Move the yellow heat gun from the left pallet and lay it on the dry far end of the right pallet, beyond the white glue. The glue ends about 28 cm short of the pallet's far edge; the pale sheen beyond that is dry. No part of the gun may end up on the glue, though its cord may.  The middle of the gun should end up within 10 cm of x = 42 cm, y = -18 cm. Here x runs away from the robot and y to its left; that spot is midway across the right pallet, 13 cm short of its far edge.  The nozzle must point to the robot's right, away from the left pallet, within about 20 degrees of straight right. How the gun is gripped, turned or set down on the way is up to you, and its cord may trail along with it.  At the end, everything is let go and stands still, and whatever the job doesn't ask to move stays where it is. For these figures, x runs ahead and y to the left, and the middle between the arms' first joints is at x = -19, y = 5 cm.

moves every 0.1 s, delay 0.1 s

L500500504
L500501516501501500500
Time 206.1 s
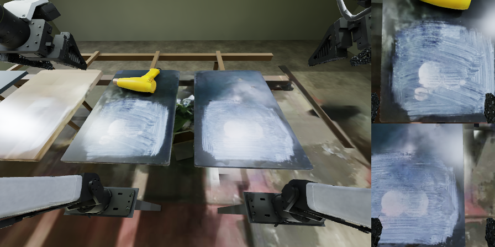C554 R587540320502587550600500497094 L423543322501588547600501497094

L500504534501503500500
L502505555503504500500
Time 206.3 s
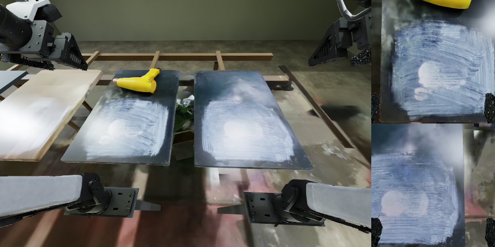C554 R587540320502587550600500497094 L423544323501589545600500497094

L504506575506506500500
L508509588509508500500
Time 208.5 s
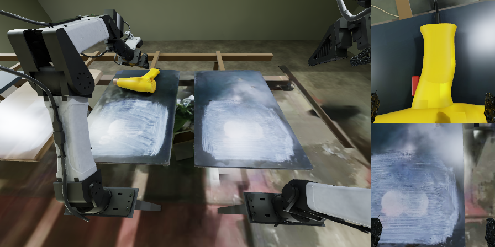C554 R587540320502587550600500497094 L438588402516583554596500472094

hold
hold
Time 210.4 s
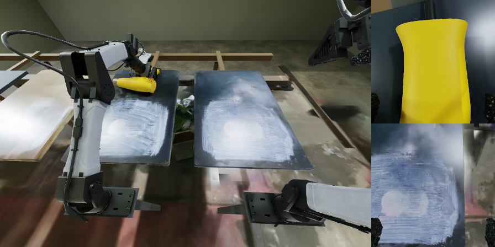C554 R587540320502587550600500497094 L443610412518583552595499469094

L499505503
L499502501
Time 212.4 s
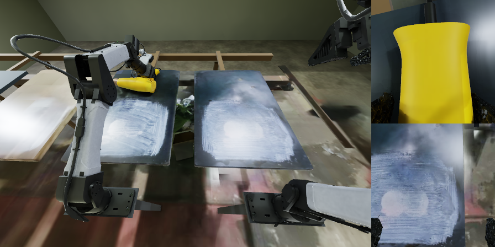C554 R587540320502587550600500497094 L443611414517583553596499470068

L500501498499500500472
L500500498499500500472
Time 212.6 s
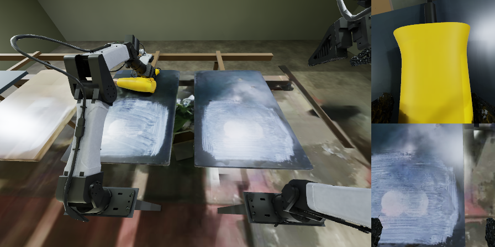C554 R587540320502587550600500497094 L443611414517583553596499470069

L500494497
L500488497
L501477494
L503466491
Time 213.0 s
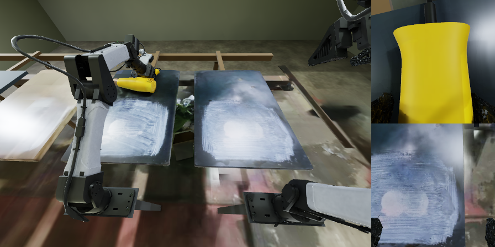C554 R587540320502587550600500497094 L443611414517583553596499470069

L508450484
L512434480
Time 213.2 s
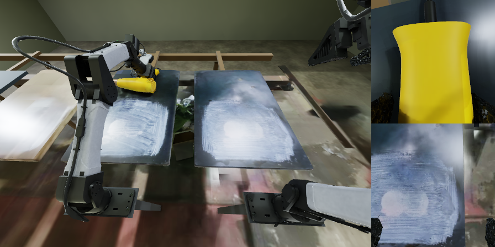C554 R587540320502587550600500497094 L443611412517585550596498471069

L510433484504500500490
L508434490506500499490
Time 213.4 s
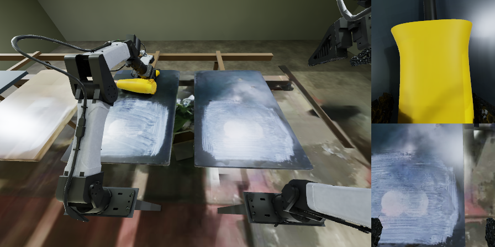C554 R587540320502587550600500497094 L445611409516587547596498471069

L504437496508501499490
L500441500509500499490
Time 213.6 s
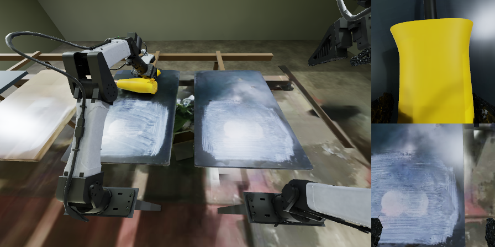C554 R587540320502587550600500497094 L446610407516588545596497471069

L499442501509500499490
L499441501509500499490
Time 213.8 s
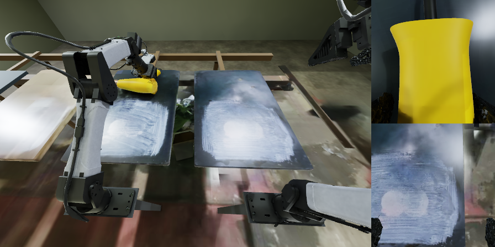C554 R587540320502587550600500497094 L446609407516588545596497471069

L500442502510500499490
L500445504510500499490
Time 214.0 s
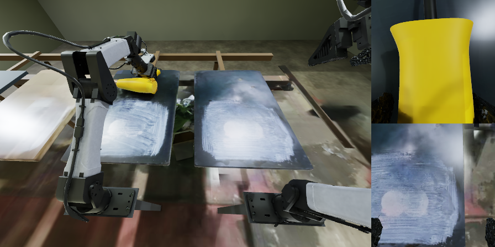C554 R587540320502587550600500497094 L446608406516588544596497471069

L500452507510500499490
L500465507509500499490
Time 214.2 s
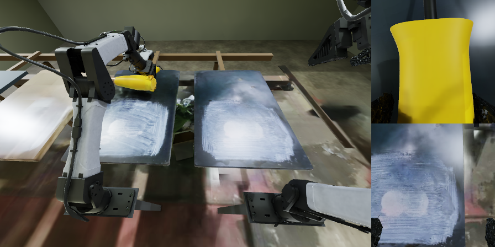C554 R587540320502587550600500497094 L446602406516587546596498471069

L500480506506500500490
L500491506504500500490
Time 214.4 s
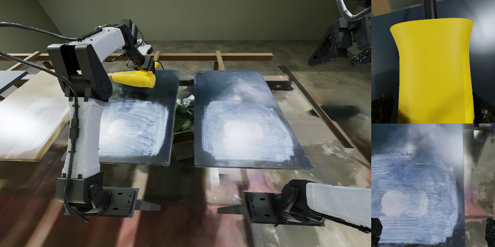C554 R587540320502587550600500497094 L446596406516585549596499471069

L500499505
L500502505
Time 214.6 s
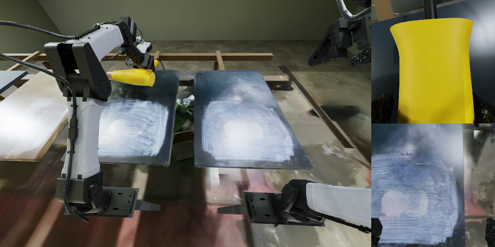C554 R587540320502587550600500497094 L446595406516585550596499471069

L500502505
L500502505
